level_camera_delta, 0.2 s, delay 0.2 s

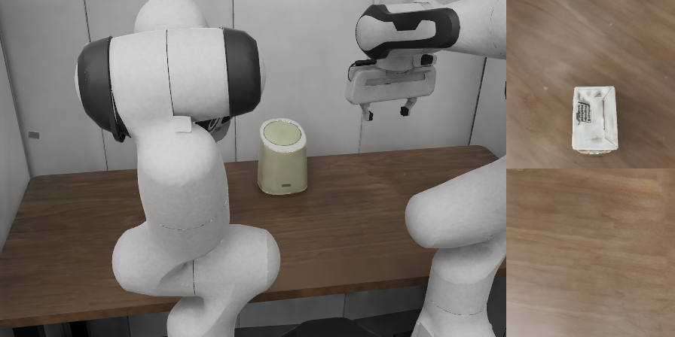R 296 485 1162, 0 100 0, 95 0 31, 78. L -153 582 1122, -28 93 25, 66 0 75, 78. Camera 782, 0 47 88, 100 0 0

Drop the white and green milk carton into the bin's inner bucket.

L501504501500500500500
